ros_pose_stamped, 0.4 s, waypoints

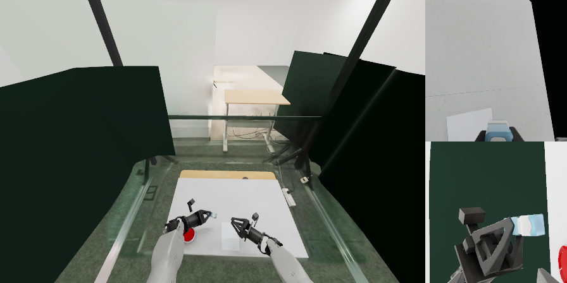R 492 -47 145, 57 82 0, 0 0 -100, 45. L 542 85 124, 51 -77 -39, -16 -52 84, 14. Base. Camera 155 60 950, 79 0 -62, 0 -100 -1
right_pose: {position: {x: 0.4920, y: -0.0466, z: 0.1449}, orientation: {x: -0.675, y: 0.209, z: -0.212, w: 0.675}}
right_gripper: {position: 0.0448}
left_pose: {position: {x: 0.5419, y: 0.0851, z: 0.1241}, orientation: {x: 0.831, y: 0.061, z: 0.269, w: 0.484}}
left_gripper: {position: 0.0139}
base: {forward: 0.0000, left: 0.0000, turn_left: 0.000}

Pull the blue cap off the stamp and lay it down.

right_pose: {position: {x: 0.5002, y: -0.0369, z: 0.1449}, orientation: {x: -0.674, y: 0.213, z: -0.214, w: 0.674}}
right_gripper: {position: 0.0397}
left_pose: {position: {x: 0.5347, y: 0.0753, z: 0.1333}, orientation: {x: 0.761, y: 0.140, z: 0.241, w: 0.586}}
left_gripper: {position: 0.0000}
